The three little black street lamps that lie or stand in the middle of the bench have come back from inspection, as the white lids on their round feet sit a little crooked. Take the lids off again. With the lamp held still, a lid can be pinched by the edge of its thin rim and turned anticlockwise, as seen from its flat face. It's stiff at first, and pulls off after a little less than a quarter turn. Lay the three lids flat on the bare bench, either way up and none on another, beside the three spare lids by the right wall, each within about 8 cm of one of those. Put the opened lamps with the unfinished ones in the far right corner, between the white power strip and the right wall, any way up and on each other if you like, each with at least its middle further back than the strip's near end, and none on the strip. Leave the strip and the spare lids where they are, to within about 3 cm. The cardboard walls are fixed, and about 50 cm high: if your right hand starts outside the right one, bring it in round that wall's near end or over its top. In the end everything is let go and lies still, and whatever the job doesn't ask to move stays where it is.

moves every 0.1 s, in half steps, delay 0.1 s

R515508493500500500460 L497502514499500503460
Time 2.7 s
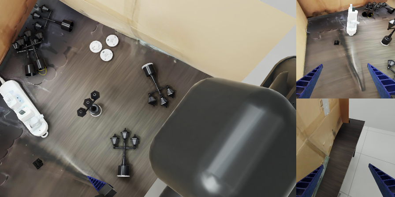C581 R525727366421559517523503597104e621642321 L450756229441555559571500571103e538696147

R529514487499500498460 L494504529498498504460
R561530470496502498464 L483510564498500508464
R585542456495502496483 L470516590501502513483e481568570
R597550444492504495494 L456522597506506517494e452568557
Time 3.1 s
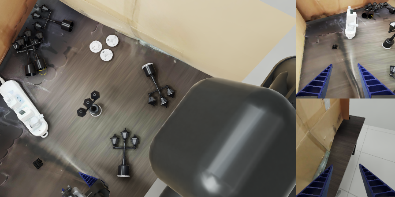C581 R534731362422560517523503597058e625643315 L447757238438553558570505571057e538702155

R594548439491506496500 L446526593507510519500
R592548433490506495500 L445532587507514519500
R591546426490506495500 L447534586509516518500
R588544421488508496500 L499538584506522506500
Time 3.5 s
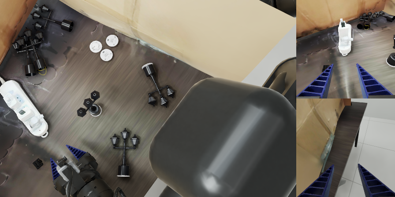C581 R554741349424563515526508596055e632646300 L436762257436541565575512566054e526715165

R588544417488508496500 L552536586504528495500e434516495
R582542411487508494500 L587530571502530487500e452504482
R577540407485510495500 L604522556498530485500
R570536399485510495500 L597514542498522485500
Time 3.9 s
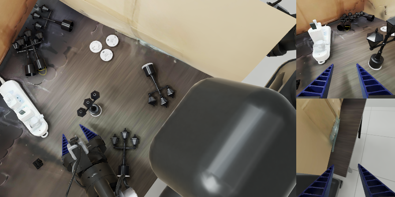C581 R571750331427567514532515594055e636646285 L447769273452542577586506550054e514718165

R565534395485512495500 L582506532499518487500
R557530389484512496500 L555504518498512489500e483498491
R551528387482514494500 L532502511500508496500
R541522401485512495500 L514498508
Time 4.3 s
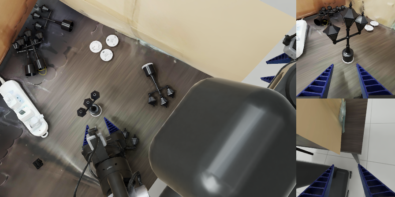C581 R583756309430571512540524589055e635645271 L462771278465547581591499540054e512718163

R530516414488510496500 L504498502
R520510444492506498500
R512506465495504499500
R505504485
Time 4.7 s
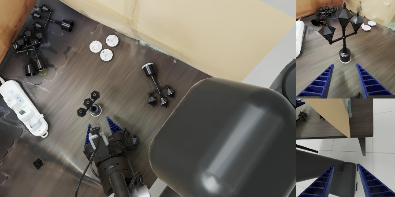C581 R589759294433573510545530584055e634643263 L463771279466547582592499539054e511718163

R503502493
hold
hold
L495506515500498500500
L489514528501496502500
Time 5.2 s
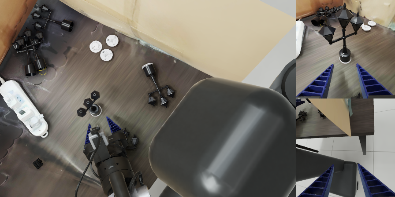C581 R589760293433573510546530584055e634643263 L463771279466546582592499539054e511718164

L483524541501496502500
L480532545501496502500
L482524536
L488518523498498501500
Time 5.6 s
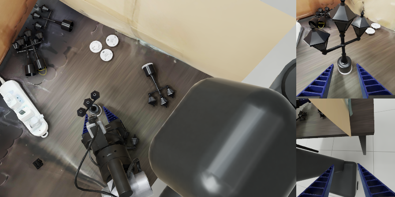C581 R589760293433573510546530583055e634643263 L460776288463545581591499542054e511721173

L493510511
L498506508
L497506502
Le489500497
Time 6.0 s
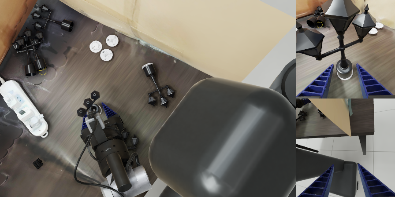C581 R589760293433574510546530583055e634643263 L459777290462545581591500542054e511722176

Le491500496
hold
hold
hold
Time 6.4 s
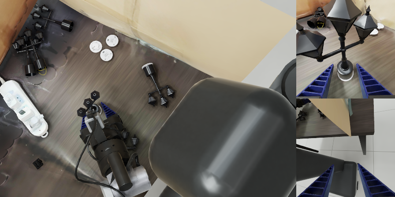C581 R589760293433574510546530583055e634643263 L458777290462545581591500542054e509722176

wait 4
L500500500501500502460
L500500500501500502460
L500500500500498500461
L500500500500498500469
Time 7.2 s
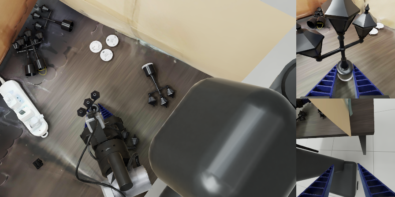C581 R589760293433574510546530583055e634643263 L459777290462544581591500542033e510722176

L502500499500500500469
L499500498500500500469
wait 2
R488500488500502504500 L500486500501500497490
R478498478502502508500 L502472499500498496490
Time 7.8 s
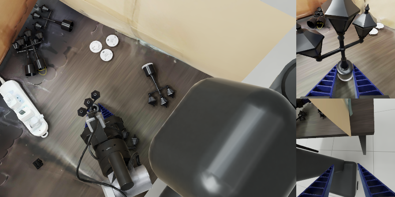C581 R589760292433573511546530583055e633643261 L459777290462545581590500543032e510722176

R451494457508504516500 L501452509495494484490
R427492441510506524500 L500446516492490472490
R406488437509506527500 L493440527494488466490e446510530
R401484445511504526500 L489452528491484461490e431510544
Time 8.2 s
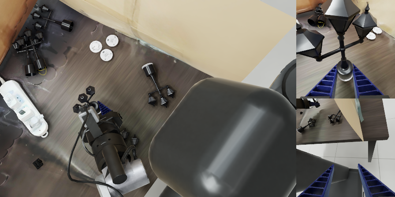C581 R578759282425564517545531584055e630648250 L459770291466556576587488548032e508723179

R390476457511502526500 L487460529486482462490
R384472470511500526500 L489462532486480457490
R380466491512498523500 L487468533486478457490e439494588
R381464504511496519500 L484476531482476459490e428484586
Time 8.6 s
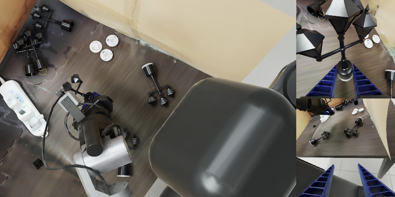C581 R556754274415548522540532586055e624654239 L458764296476573564572468562032e497724193

R382460522512494516500 L485480525481478460490
R384460532509492515500e518542534 L490476527483478456490
R383464535505496516500e523558547 L492476521482482450490e422456573
R383470531502498515500 L491472517482484448490e419446567
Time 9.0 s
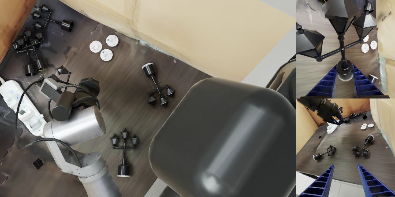C581 R532748278410538521534529590055e625663242 L457760301495586550548458577032e483718211

R388474528500498516500 L490470506485490448490
R393478527499500517500 L497470502489498446490
R396484525496502516500 L500472496492502449490
R398486524495502515500 L505472492496506451490e436446513
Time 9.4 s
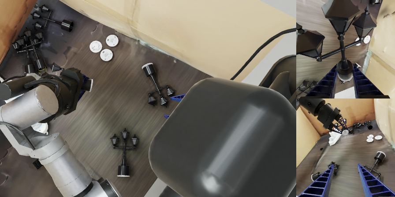C581 R510744284407528522531533589055e625680252 L457753303528587541526452584032e469707222

R402492524492502514500 L508474486501508455490e438448502
R402494524490502515500 L501480483503510463490
R401496525490504515500 L507484489505510469490
R398498524490504515500 L505486490503506475490
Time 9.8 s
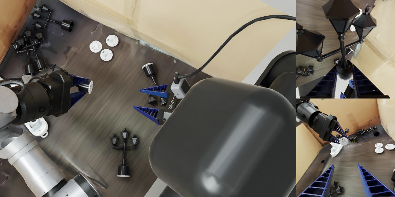C581 R490743290405520523530542586055e617698262 L459748300556573539517444581032e459697225

R410500521490504515500 L505492492502504485490
R423500519491504512500 L501496497500502493490e480478498
R450502514492502507500 L500496500e481484492
R468500510496500505500 L494506494
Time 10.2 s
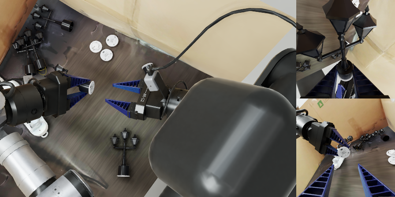C581 R472743294404513524527550582055e604711266 L460746299564566539513440579032e455692226

R487502506
R496500505
hold
hold
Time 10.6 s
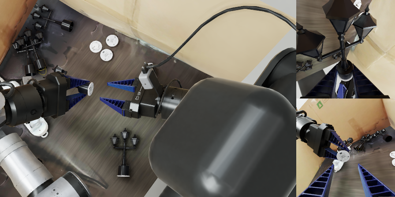C581 R470744295404512524527552581055e601713267 L460746299564567539514441580032e454691226

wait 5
R486498499
R472496500
R461496500
R457498502
R469500502
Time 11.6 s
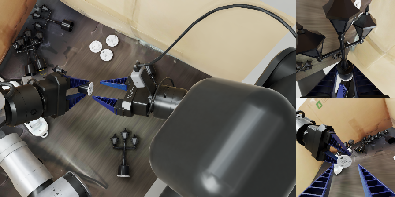C581 R464743295404512524527551581055e597716270 L460746299564566539513441580032e454691226

R479500501
R490502499
R496500498
hold
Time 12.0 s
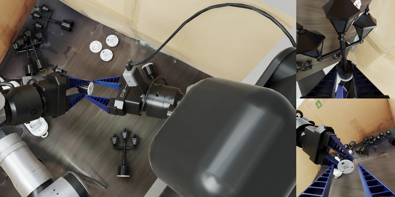C581 R460743296404512524527551581055e594717271 L460746299564566539513441580032e454691226

hold
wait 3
R500500500500502500460
R498500501500502500460
R498502501500500500460
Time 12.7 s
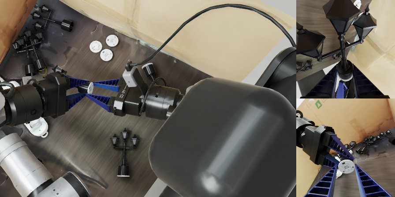C581 R460743296404512525527552581039e593718270 L460746299564567539513441580032e454691226

R500500500500498500465
R500500500500500500465
R500500500500500500465
hold
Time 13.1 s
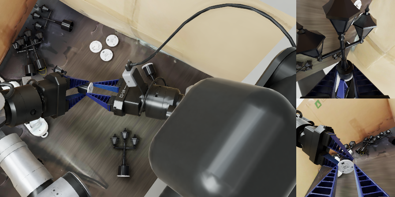C581 R460743296404512525527552581036e593718271 L459747299564567539513441580032e454691225

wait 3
R500498500523498496490
R500498500547494488490
R499500498575490481490
R499500498598488476490
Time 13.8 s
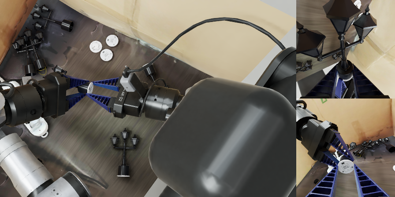C581 R460743296404512525527527592036e593718271 L459746299564566539513441579032e454691226

R499500498601488474490
R500500500598490473490e499504526
R502500499601488474490
R502500499604486475490
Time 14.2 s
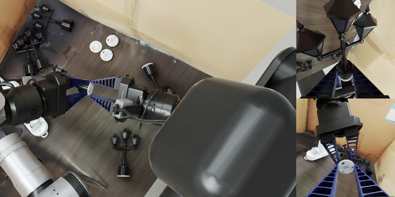C581 R460743296404512525516451585036e593718273 L460746299564566539513441579032e454691226

R503500501603488473490
R505500501603488473490e496502544
R503500501557494487490e497502534
R498498501513500499490
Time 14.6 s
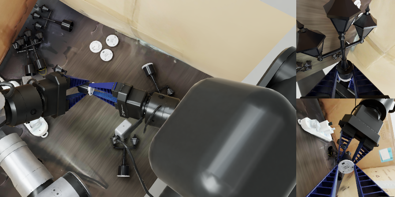C581 R461743295404512524496405532036e593718279 L460746299564566539513441579032e454691226

hold
hold
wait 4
R515500502496502498490 L490502506500500507490
R532502502493502497490 L478506511498498515490
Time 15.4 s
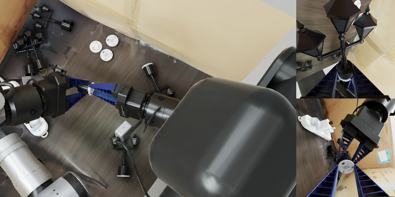C581 R461743295404512525496404529036e593718280 L459746299564567539514441580032e454691225

R533516515485510490490 L479508515497498525490
R525530522475514485490 L487504517498498532490
R511532533466520483490e489504513 L484528524497500546490e500520477
R501540544465526481490e469512533 L477552528496502559490e501512486
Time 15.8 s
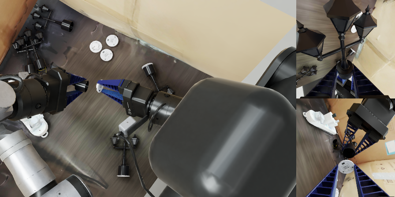C581 R467749299408524531491411544036e595717278 L456749302548580536524448582032e455693224

R498536543458530485490 L474578518496504540490
R505540546451538488490 L473592517501504518490
R517532548451546497490 L476590507500498507490
R527526545451550504490 L491574508
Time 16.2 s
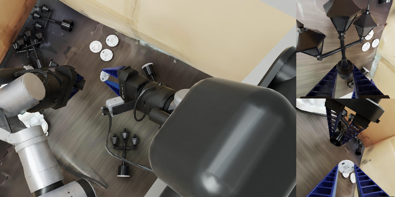C581 R468758310422546541498431573036e587720280 L451766305529590534537457582032e457695225

R538528540450552507490e483504491 L495548508
R543522540453554512490e488504503 L496530505
R541524536460554515490 L497514507
R542536535461556517490 L499508505
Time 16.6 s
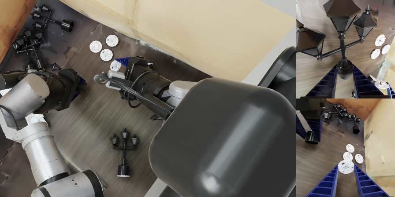C581 R476764318437558551535462586036e583721276 L450775306528590534537457582032e460694230

R535554530469542511490e491502501 L497502507
R522560524481530507490e495504526 L497498507
R508544516492514502490 L498496508e490494495
R500530504 L497498507e490492495
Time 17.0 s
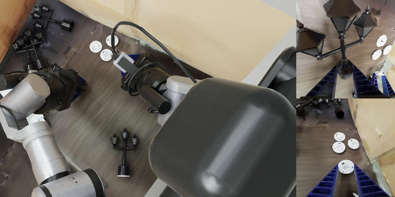C581 R481773324447564556561483577036e581722274 L451776306529590534537457582032e460693230

R499516503e503500536 L488502500
R500510500e503500547 L493498504
R497504499 L494498506
R498504497 L494498506
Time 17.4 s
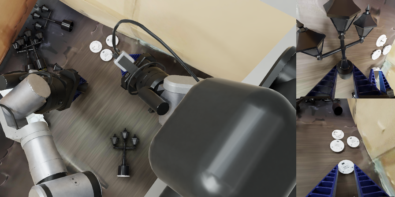C581 R481776325448564556562483577036e581722280 L451776306528590534537457582032e459692230

L496498505
L497496507
L497496507
L498498504
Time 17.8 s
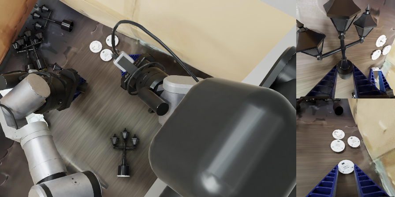C581 R481777325448564556562483577036e581722280 L451776306528590534537457582032e459692230

L496498505
L495500503
L495500503
L497498507
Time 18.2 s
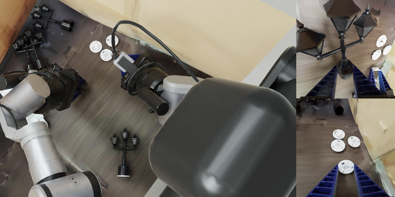C581 R481777325447564556561483577036e581722280 L451776306528590534537457583032e459692230

L497496507
L497496507
L497496507
L496498505
L496498505
R500500500500502500519 L498498504503500501522
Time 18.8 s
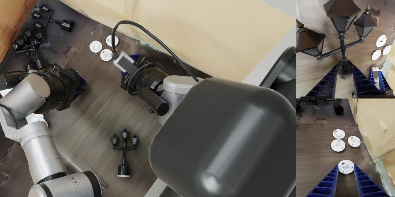C581 R481777325447564556561483577036e581722280 L451776306528590534537457582032e459692230

R500500500500502500519 L498498504503500501522
R499498498500500500516 L496498505501500502517
L496498505
L496498505
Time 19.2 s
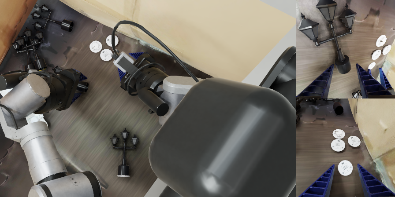C581 R481777325448564556562483577053e581722280 L451776306528590534538457582052e459692230

L498498504
L498498504
L498498504
L497500502
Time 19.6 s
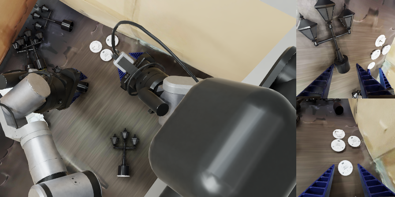C581 R481777325448564556562483577054e581722280 L451776306528590534538457582052e459692230

R510490489499500503500 L494492501
R520480479 L493484500
R511456461488506523500e546488503 L493462497499488498500
R499434444480512545500e559482497 L499442494495480496500
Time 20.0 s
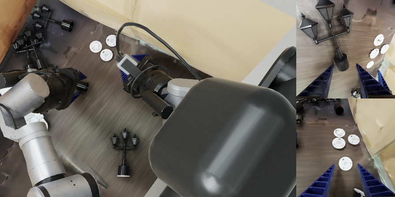C581 R483773321446563555563488576054e584721278 L451773306528590533535458583052e457693228

R473436451473512556500 L511440503491470493500
R451448462464510561500 L524444513488456491500
R461456470465506558500 L534456517487450489500
R476462463465500554500 L536466518486448488500
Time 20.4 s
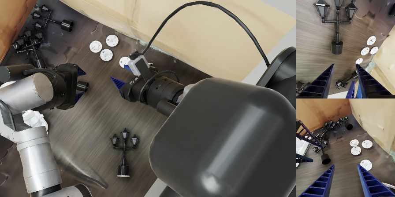C581 R476761311426547548565532569054e595717276 L454762305525591532507466594052e455695223

R535486453481490530500e571462490 L543476521486446488500e504504502
R586506446501482509500e596440482 L545480524486444488500e506502506
R600516442510480497500 L544486523488444488500
R599516452514482492500 L548490522492444491500
